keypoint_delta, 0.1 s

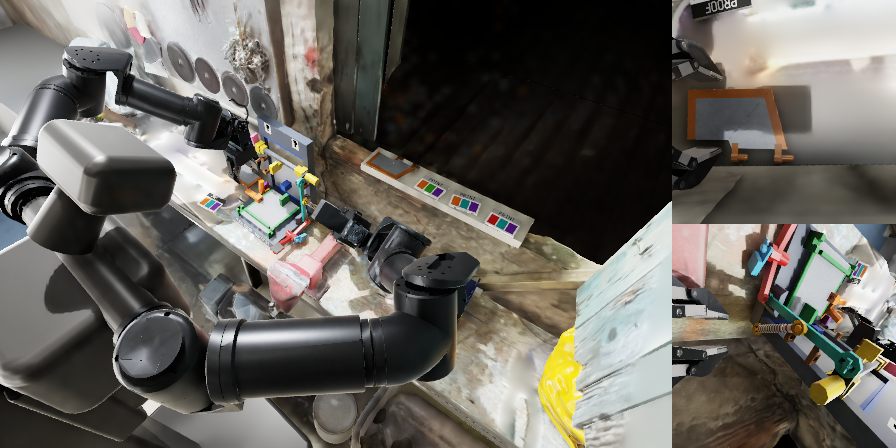R 4 740 628, -36 51 78, 55 -56 62, 29. L -288 804 869, 2 100 3, 65 -3 76, 70. Camera 824, 0 77 64, 100 0 0

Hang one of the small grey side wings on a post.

R500500500498502498502497503 L500503500502500504498501497
